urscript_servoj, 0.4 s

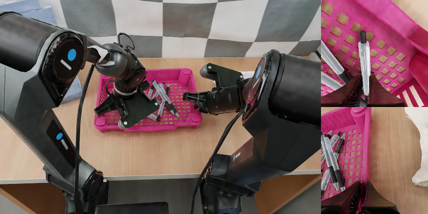R joints -21 78 -18 66 31 -73, 239 -132 44, 50 34 -80, 4 -93 -37, 7. L joints -30 92 -36 30 36 91, 252 93 17, 25 19 -95, -61 79 -1, 9. Camera -192 1 581, 62 -3 -78, -2 -100 2
servoj([-0.3609, 1.3640, -0.3194, 1.1520, 0.5362, -1.2783]) # right
rq_move(237) # right
servoj([-0.5172, 1.6058, -0.6355, 0.5233, 0.6251, 1.5831]) # left
rq_move(233) # left

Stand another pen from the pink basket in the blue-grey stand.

servoj([-0.3627, 1.3719, -0.3175, 1.1367, 0.5403, -1.2642]) # right
rq_move(252) # right
servoj([-0.5165, 1.4942, -0.7412, 0.3869, 0.8097, 1.7307]) # left
rq_move(245) # left
